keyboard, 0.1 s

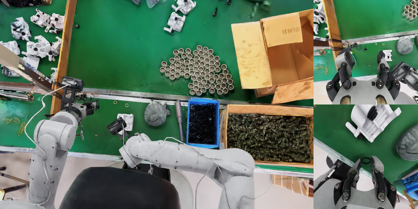R -92 1126 51, -13 98 16, 79 0 61, 26. L -267 978 200, 12 79 60, 98 0 -20, 71. Camera 1173, 0 98 18, 100 0 0

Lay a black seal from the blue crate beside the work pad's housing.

R> a2 f4 w1 x14
